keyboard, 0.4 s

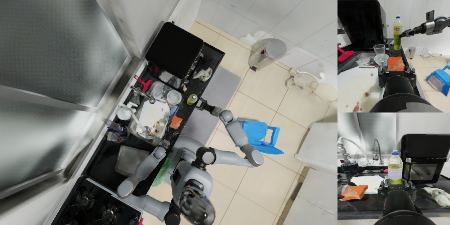R 199 1305 206, -84 26 48, 50 -1 87, 53. L 60 1397 9, 44 45 78, 87 0 -49, 76. Camera 1572, 0 100 8, 100 0 0

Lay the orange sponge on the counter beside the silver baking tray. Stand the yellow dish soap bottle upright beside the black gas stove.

R> x39 L> a7 r2 s5 x41
